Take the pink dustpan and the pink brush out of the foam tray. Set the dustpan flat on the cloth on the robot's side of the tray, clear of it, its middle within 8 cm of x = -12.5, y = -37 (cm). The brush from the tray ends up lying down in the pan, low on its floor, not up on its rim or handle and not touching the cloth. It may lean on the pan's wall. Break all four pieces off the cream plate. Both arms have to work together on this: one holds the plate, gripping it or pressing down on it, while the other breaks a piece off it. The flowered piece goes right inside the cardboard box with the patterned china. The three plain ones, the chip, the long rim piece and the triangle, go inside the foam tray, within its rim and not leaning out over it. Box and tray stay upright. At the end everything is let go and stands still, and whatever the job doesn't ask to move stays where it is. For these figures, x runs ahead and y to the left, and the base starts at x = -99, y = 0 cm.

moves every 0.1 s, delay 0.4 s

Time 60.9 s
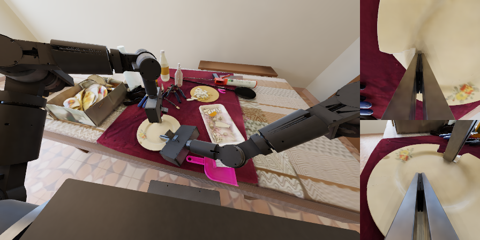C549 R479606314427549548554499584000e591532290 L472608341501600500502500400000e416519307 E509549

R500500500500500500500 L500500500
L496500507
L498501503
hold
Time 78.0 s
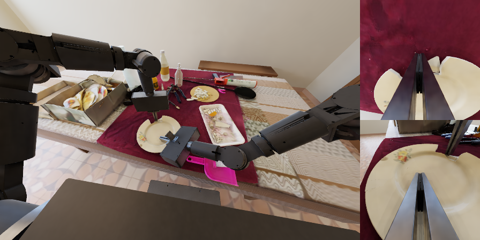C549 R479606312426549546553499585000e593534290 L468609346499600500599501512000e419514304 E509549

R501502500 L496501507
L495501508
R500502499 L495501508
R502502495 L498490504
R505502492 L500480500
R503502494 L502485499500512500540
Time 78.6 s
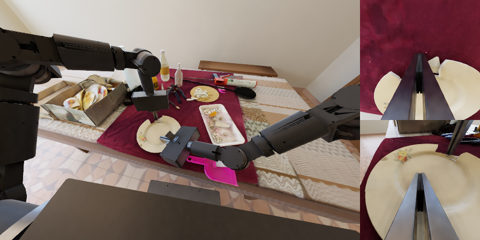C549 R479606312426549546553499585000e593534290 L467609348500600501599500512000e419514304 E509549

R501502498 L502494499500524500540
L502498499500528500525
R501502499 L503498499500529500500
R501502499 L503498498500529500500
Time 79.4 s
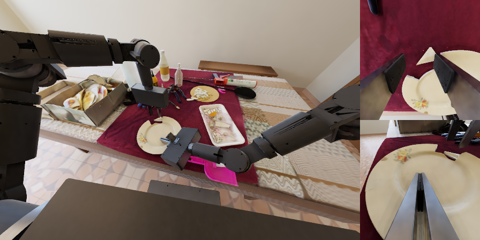C549 R480606311426549547553499585000e594534290 L468603348500600501592500461043e418516305 E509549

L504498499500528500500
R500502499 L503498498500528500500
L503498498500529500500
R501502499 L504498498500529500500
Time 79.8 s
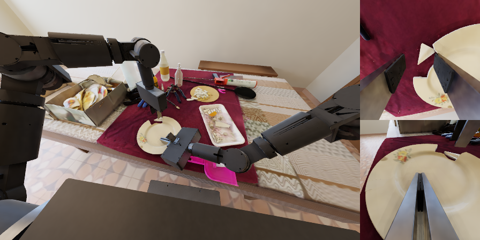C549 R480606311426549547553499585000e594534290 L469602347500600501570501429043e417518306 E509549

R501502499 L504499498500529500500
L502500499500515500500
R500502499
hold
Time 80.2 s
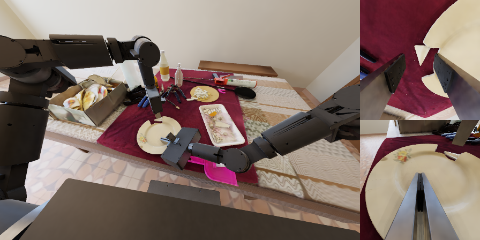C549 R480606311426549547553499585000e594534290 L471601347500600501528501404043e416520308 E509549

R501501499
R501502499
R501502499
hold
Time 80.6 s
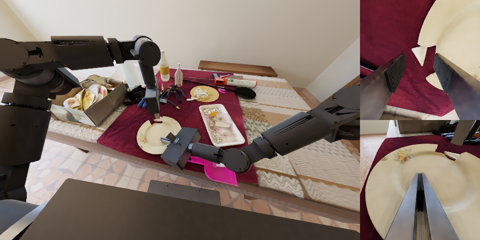C549 R480606311426549546553499585000e594534290 L471600347500600501514501401043e416522308 E509549

hold
L500507502500510500493
R500502499 L501514504500520500493
L501514502499513500500
L500512500
L500511500
R501502499 L500511500
L500509500
L500507501
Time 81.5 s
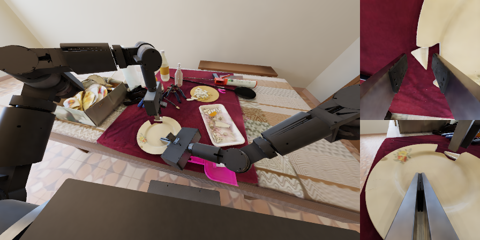C549 R480606311426549546553499585000e594534290 L471605347500600500496500400037e416524310 E509549

L500504501500500500463
L500501500500500500463
L500500500501500500474
L500500500500500500474
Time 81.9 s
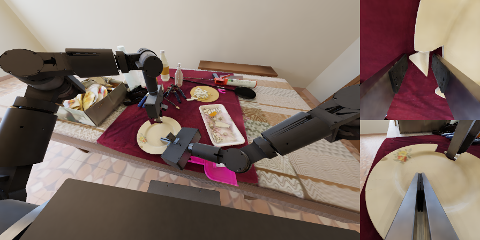C549 R480606311426549546553499585000e594534290 L472610347500600500496500400037e416526311 E509549

L500500500500500500474
hold
hold
hold
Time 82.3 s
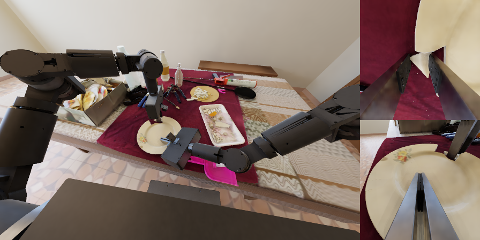C549 R480606311426549546553499585000e594534290 L472610347500600500496500400027e416526311 E509549

hold
hold
R500502499
hold
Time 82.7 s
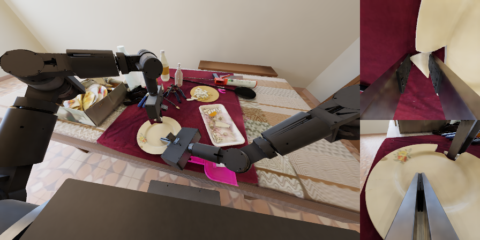C549 R480606311426549546553499585000e594534290 L472610347500600500496500400027e416526311 E509549

hold
L496498500
L492497501
R500501500 L495480501
R500501501 L498464501
R499501503 L517467497501496496490
R499501505 L535477493501492491490
R499501505 L550485491502490488490
R499501506 L559490489502488487490
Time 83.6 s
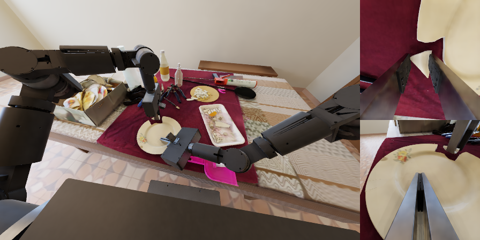C549 R480606311426549546553500585000e594534290 L469602348500600500497500400027e415524310 E509549

R493483497500498500500 L561492487502488486490
R488465487500497500500 L560492487502488486490
R477469471501494500500 L558493485502489487490
R467482459501491500500 L556495483502489487490
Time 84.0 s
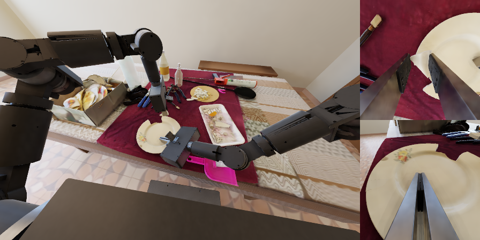C549 R479606312426549545552500585000e593532290 L489595344516599504512502401027e419520307 E509549

R478492473500494500500 L558496478502496488490
R494497493 L559497474503504489490
L556499470503506490490
L554501467503506491490
